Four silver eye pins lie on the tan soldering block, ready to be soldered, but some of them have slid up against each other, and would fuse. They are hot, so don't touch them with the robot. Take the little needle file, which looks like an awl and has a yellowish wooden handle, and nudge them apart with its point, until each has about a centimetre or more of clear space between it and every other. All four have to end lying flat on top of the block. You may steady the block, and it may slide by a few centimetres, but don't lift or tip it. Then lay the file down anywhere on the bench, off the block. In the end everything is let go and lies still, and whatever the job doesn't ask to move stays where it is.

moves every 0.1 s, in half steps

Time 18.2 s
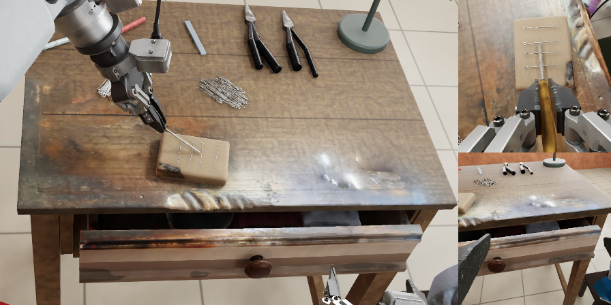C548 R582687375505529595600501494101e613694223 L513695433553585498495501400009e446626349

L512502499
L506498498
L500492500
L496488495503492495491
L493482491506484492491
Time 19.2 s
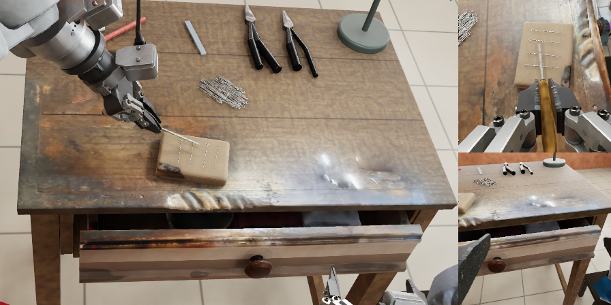C548 R582687375505529595600501494101e613694223 L511692431559580512513506401009e422623343

L506490490
L504492499
L501494502
L501494502
L501494502
L501494502
L501494502
L500496500
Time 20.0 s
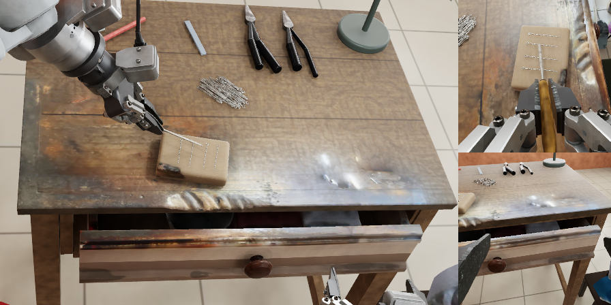C548 R582687375505529595600501494101e613694223 L512691430560579512513506401009e420623343

hold
hold
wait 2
L493498498503492497491
L484498496505484495491
L476502488506478490491
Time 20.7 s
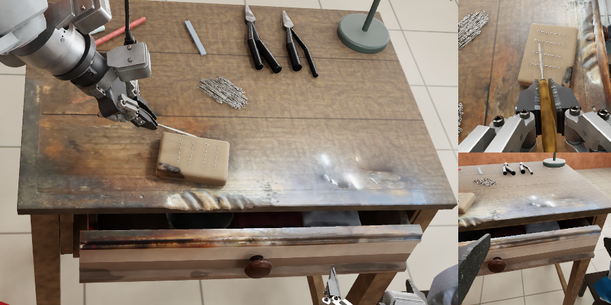C548 R582687375505529595600501494101e613694223 L509690431560577521523509403009e413624339

L474506482506474486491
L471512477504474486492
L473512478505474488492
L474512480507474488491
L472514481506474486491e446514455
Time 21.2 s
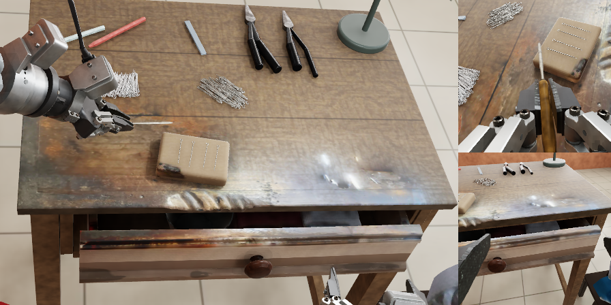C548 R582687375505529595600501494101e613694223 L500691430561567543550511414009e395630328

L474518482506472486491e455510457
L473522485507472488491
L478524481505474488491
L479526485505472488491
L484526488506472486491
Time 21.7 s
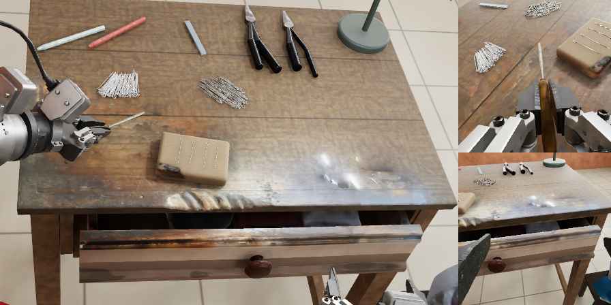C548 R582687375505529595600501494101e613694223 L492694430553555564573509432009e386635319

L485532485506472486491
L489538484507472488492
L496538485504472486491
L502544485504472486491
L511542487505476488491
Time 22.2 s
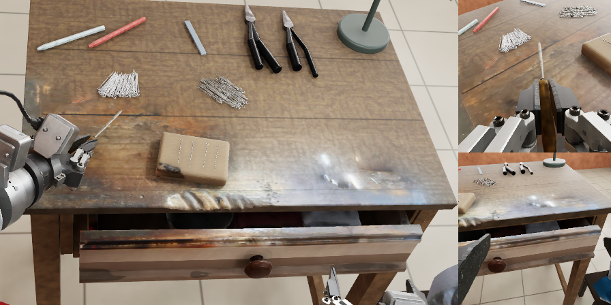C548 R582687375505529595600501494101e613694223 L488701429538544581590503456009e386642317

L515536485502486493491
L507530490
L503524495
L499524498499500498491
L500522500
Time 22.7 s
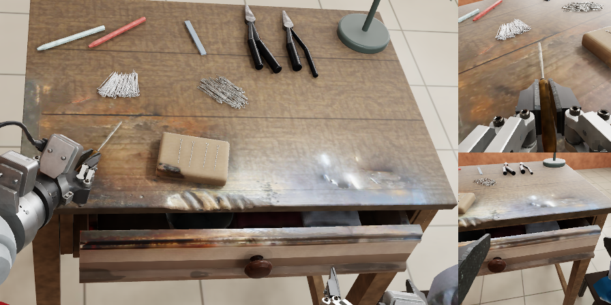C548 R582687375505529595600501494101e613694223 L489706428536542584592501460009e388645319

L499520498
L501518498
L503520497
L503516497
L501512498
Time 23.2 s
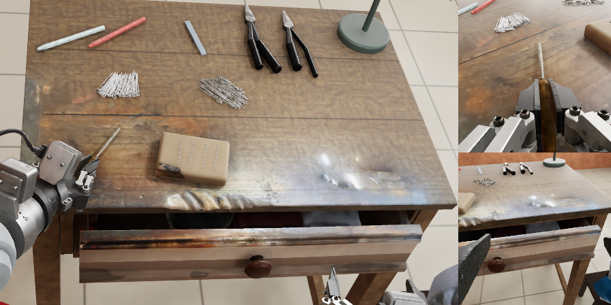C548 R582687375505529595600501494101e613694223 L489709428536542583592501460009e388647319

L502510499
L501510498e502512499
L503508497
L501504498
hold
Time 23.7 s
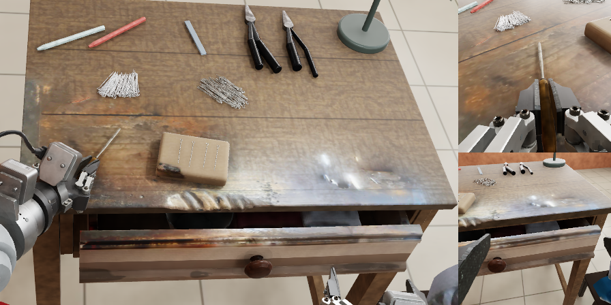C548 R582687375505529595600501494101e613694223 L489709428536542583592501460009e388648319

L501504498
L501504498
L501504498
L502504499
hold
L502502499500498500524
L502502499500498500524
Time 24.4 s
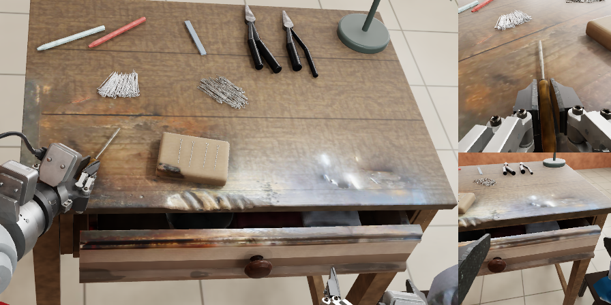C548 R582687375505529595600501494101e613694223 L488710428535542584592501461020e388648319

L504502499500500500519
L502502499500500500506
hold
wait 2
L499482490
L495462483
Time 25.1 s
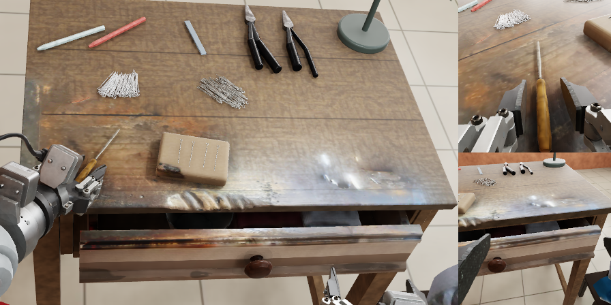C548 R582687375505529595600501494101e613694223 L488708426535543584592501461032e387647318

L487430470
L482412459
L483418455
L486434456
L492464473
